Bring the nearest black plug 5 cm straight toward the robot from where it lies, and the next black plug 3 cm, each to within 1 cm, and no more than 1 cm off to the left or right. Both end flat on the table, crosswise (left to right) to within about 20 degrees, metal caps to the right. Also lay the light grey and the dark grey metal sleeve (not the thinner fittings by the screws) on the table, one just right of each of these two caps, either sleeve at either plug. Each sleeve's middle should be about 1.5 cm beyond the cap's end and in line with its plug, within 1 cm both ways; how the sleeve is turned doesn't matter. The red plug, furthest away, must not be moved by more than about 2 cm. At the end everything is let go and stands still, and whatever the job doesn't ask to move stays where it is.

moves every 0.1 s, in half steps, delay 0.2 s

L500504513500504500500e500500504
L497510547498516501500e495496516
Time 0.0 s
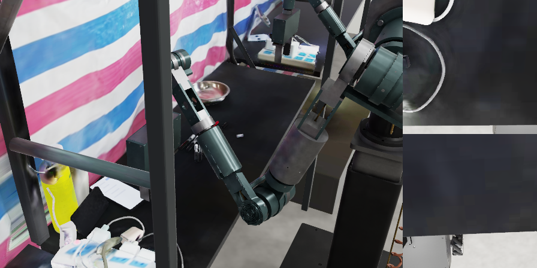C533 R570668646498600499548502587080e630653625 L472669459497600499545502589080e526654427

L504522590496530502500e495494534
L514530630494544505500e496490549
L526534658493554508500e497486563
L543536674492562511500e499484571
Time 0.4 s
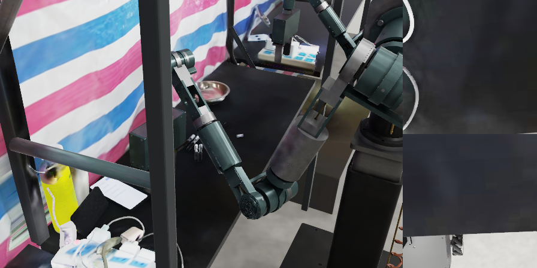C533 R570668646498600499549502587080e630653625 L474673474497600498559504580080e526653432

L558534680491566514500e500480574
L568530672491566518500e503476575
L571524657491564521500e506474571
L571518636491558521500e507474566
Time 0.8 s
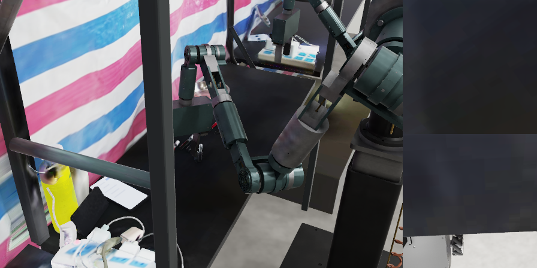C533 R570668646498600499549502587080e630653625 L485682512487599496589514544080e527650447

L561512612493548522500e508476554
L545508578496536518500e506482537
L523502544497522511500e504488521
L503498514498508505500e499494507
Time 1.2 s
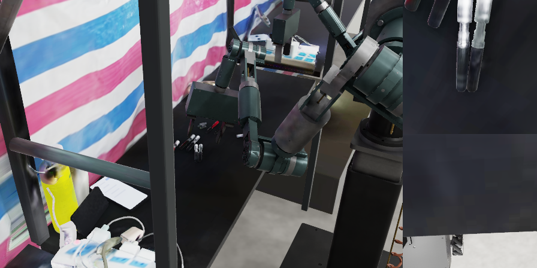C533 R570668646498600499548502587080e630653625 L500686540472596500596528504080e529645460

L496496500
L495498498
L493498499
L493498499
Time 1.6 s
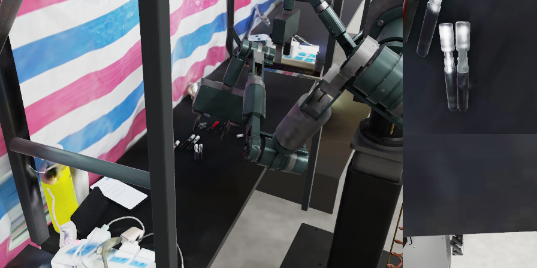C533 R570668646498600499548502587080e630653625 L503687544469595501595531498080e530644463

L495498498
L496498500
hold
hold
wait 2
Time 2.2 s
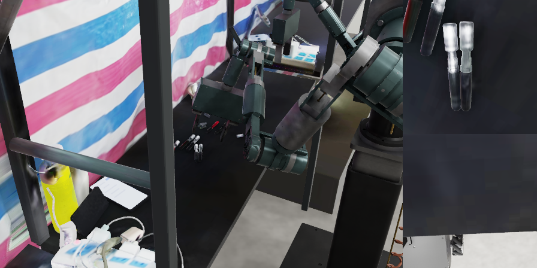C533 R570668646498600499548502587080e630653625 L502686544469595501595531498080e529644462

L498506492500500500460
L495512487500500500460
L494514485500502500460
L495514487500502500471
L495510491500500500488
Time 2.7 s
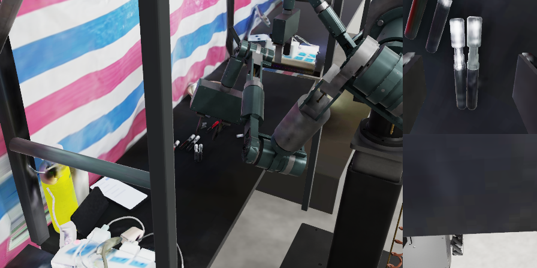C533 R570668646498600499548502587080e630653625 L500687542468595501595532498036e529644461

L496508493
L496510493
L496510493
L496510493
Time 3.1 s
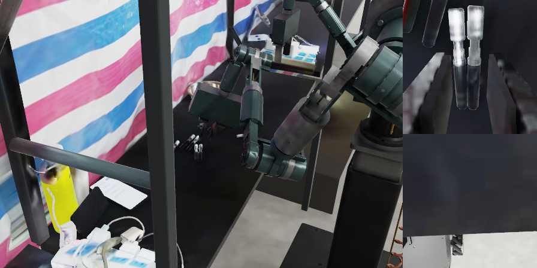C533 R570668646498600499548502587080e630653625 L500689540468595502595532497017e528645458

L496510493e512510496
L496510493e512510496
L498508496
L496506497500502500500
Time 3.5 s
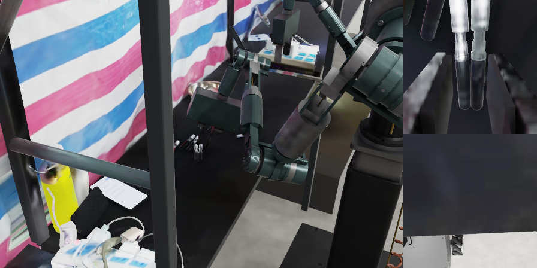C533 R570668646498600499548502587080e630653625 L498691538467594501594533497017e529647457

L498508496
L498508496
L499506498
L499506498
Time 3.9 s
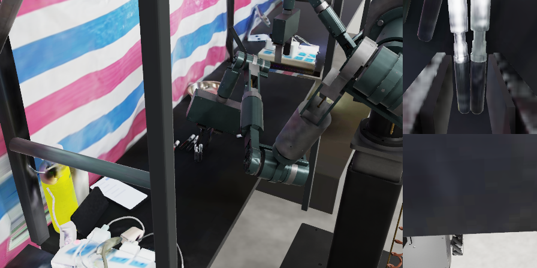C533 R570668646498600499548502587080e630653625 L498693538467594502594533497017e529648456

L497506499
L499504498
L499502498e510506502
L497504499e511506503
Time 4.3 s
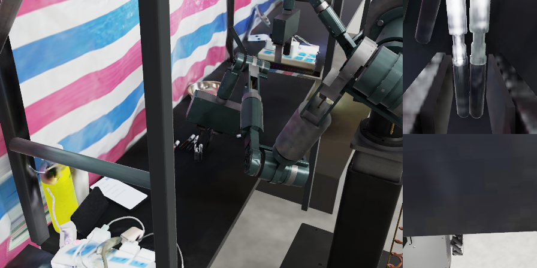C533 R570668646498600499548502587080e630653625 L498693538467594503594533497017e529648455

L500506500
L500506500
L499506498
L499504498
